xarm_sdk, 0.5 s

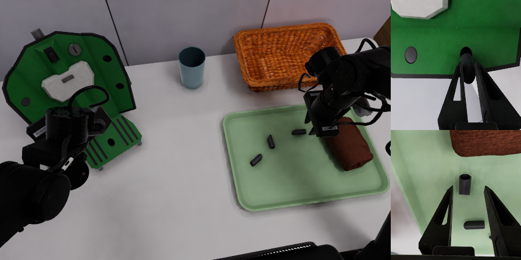R 334 -287 47, 0 0 -100, -100 5 0, 31. L 363 304 154, 75 40 -53, -43 -31 -85, 13. Camera 69 47 674, 43 -7 -90, -16 -99 0
right.set_servo_cartesian([334.3, -287.1, 47.5, -180.0, 0.0, -93.0])
right.set_gripper_position(289)
left.set_servo_cartesian([362.9, 304.4, 153.8, -122.0, -3.5, -59.4])
left.set_gripper_position(120)

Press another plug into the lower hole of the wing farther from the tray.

right.set_servo_cartesian([334.5, -287.2, 47.6, -180.0, -0.1, -93.0])
left.set_servo_cartesian([373.3, 313.2, 144.3, -122.1, -3.5, -59.3])
left.set_gripper_position(0)
